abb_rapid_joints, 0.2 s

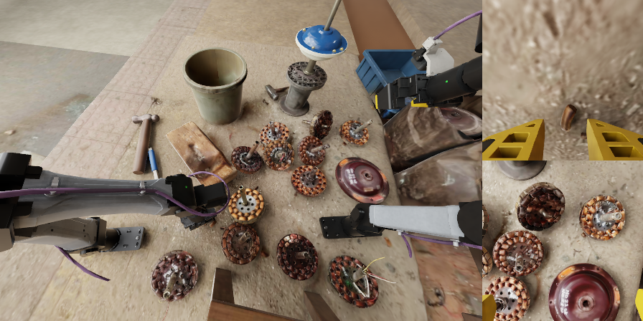R joints -12 78 98 -83 -5 -12, 277 -445 315, 46 -1 -89, 1 -100 1, 93. L joints -77 103 58 -45 9 -97, 44 105 20, -14 -4 -99, 35 -94 -1, 26. Camera -33 -5 617, 45 -5 -89, -5 -100 3
T_ROB_R: MoveAbsJ [-12.2,77.8,97.9,-83.3,-5.3,-12.1], vmax, fine, tool0;
T_ROB_R: g_MoveTo 93.0;
T_ROB_L: MoveAbsJ [-76.6,102.7,57.9,-44.7,8.8,-97.2], vmax, fine, tool0;
T_ROB_L: g_MoveTo 26.0;

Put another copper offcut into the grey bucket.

T_ROB_L: MoveAbsJ [-76.7,104.1,57.1,-42.2,8.9,-96.9], vmax, fine, tool0;
T_ROB_L: g_MoveTo 26.4;
